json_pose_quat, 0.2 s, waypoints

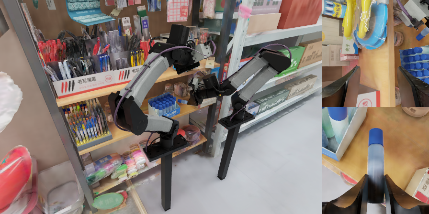R 226 -56 67, 78 45 -43, 57 -79 22, 20. L 137 70 352, 53 -77 -36, -58 -2 -81, 48. Camera -519 521 604, 76 -39 -53, -46 -89 -1
{"right": {"position": [0.226, -0.056, 0.067], "rotation": [0.075, -0.784, -0.316, -0.529], "gripper": 0.020}, "left": {"position": [0.137, 0.070, 0.352], "rotation": [0.025, -0.438, 0.699, -0.565], "gripper": 0.048}}

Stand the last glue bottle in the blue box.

{"right": {"position": [0.186, -0.047, 0.085], "rotation": [0.068, -0.680, -0.531, -0.500], "gripper": 0.010}, "left": {"position": [0.090, 0.071, 0.274], "rotation": [-0.145, -0.574, 0.674, -0.442]}}
